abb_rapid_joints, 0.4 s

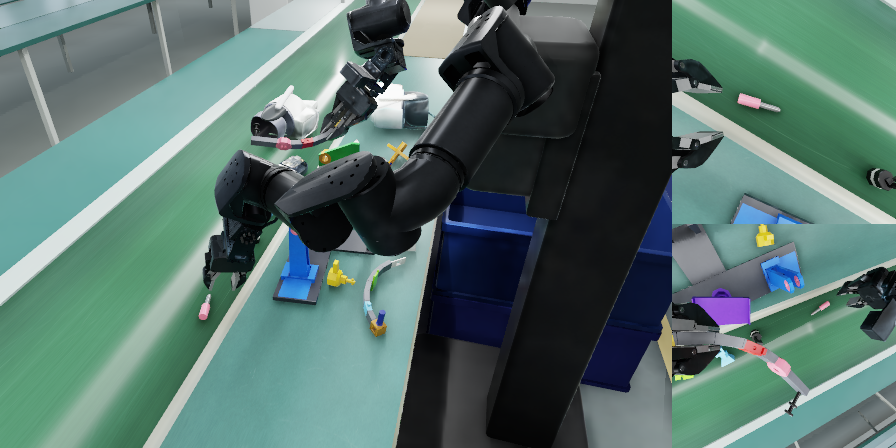R joints 64 -147 -58 -140 -113 32 -56, 343 -33 304, 59 27 -76, 79 -38 48, 13. L joints -46 61 -68 -105 31 56 -18, 474 314 113, 38 -12 -92, -80 -53 -27, 41. Camera 52 989 788, 21 -79 -57, -97 -26 0
T_ROB_R: MoveAbsJ [64.2,-147.5,-57.7,-140.3,-113.5,32.4,-56.3], vmax, fine, tool0;
T_ROB_R: g_MoveTo 13.1;
T_ROB_L: MoveAbsJ [-46.0,61.2,-67.7,-105.3,31.4,55.7,-18.5], vmax, fine, tool0;
T_ROB_L: g_MoveTo 40.8;

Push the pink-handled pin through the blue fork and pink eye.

T_ROB_R: g_MoveTo 0.0;
T_ROB_L: MoveAbsJ [-49.3,53.6,-78.5,-93.3,10.1,45.6,-27.8], vmax, fine, tool0;
T_ROB_L: g_MoveTo 41.3;
